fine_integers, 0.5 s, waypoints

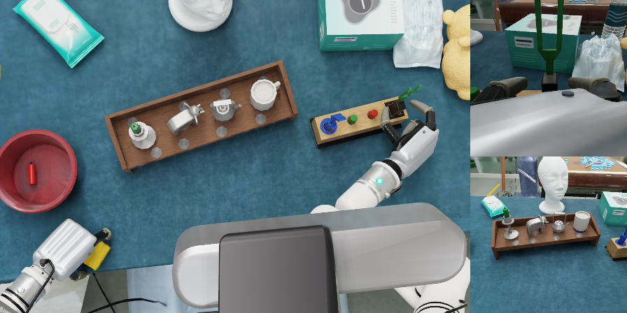R 428 -379 95, 96 15 -22, 15 -99 -1, 45, tips -6 65 132, -6 133 139, -14 89 83, -31 89 77, -50 95 73. L 207 278 12, -16 -22 -96, 78 -63 1, 80, tips -7 45 131, -6 142 139, 6 83 82, 24 84 76, 43 90 74. Camera 210 -16 1111, 15 -2 -99, -12 -99 0
42796,-37859,9546,-23711,-1674,-18906,4537,-593,6542,13220,-582,13316,13867,-1350,8860,8250,-3090,8904,7708,-4957,9474,7348,20747,27836,1203,27008,12884,-3680,7970,-655,4496,13064,-627,14200,13858,634,8340,8158,2432,8411,7645,4297,8995,7402

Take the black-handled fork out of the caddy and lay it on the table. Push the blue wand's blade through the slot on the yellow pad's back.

43290,-37754,8749,-23619,-1726,-18945,2906,-602,7137,13120,-589,12724,13738,-1350,8860,8250,-3090,8904,7708,-4957,9474,7348,21005,27898,1959,26984,13155,-3702,6762,-638,4858,13096,-594,13880,13873,634,8340,8158,2432,8411,7646,4297,8995,7401
